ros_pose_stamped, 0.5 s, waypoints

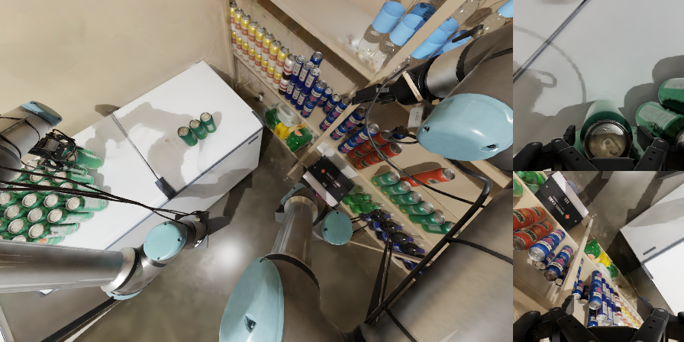R 370 -359 421, 46 0 -89, 0 100 0, 88. L 372 828 92, 0 -1 -100, -99 15 0, 87. Camera 76 2 768, 27 -5 -96, -6 -100 3
right_pose: {position: {x: 0.3704, y: -0.3590, z: 0.4209}, orientation: {x: 0.000, y: 0.971, z: 0.000, w: 0.239}}
right_gripper: {position: 0.0876}
left_pose: {position: {x: 0.3723, y: 0.8276, z: 0.0917}, orientation: {x: 0.650, y: -0.760, z: 0.001, w: 0.003}}
left_gripper: {position: 0.0869}

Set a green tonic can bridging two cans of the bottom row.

left_pose: {position: {x: 0.3725, y: 0.8278, z: 0.0899}, orientation: {x: 0.651, y: -0.759, z: 0.001, w: 0.003}}
left_gripper: {position: 0.0476}
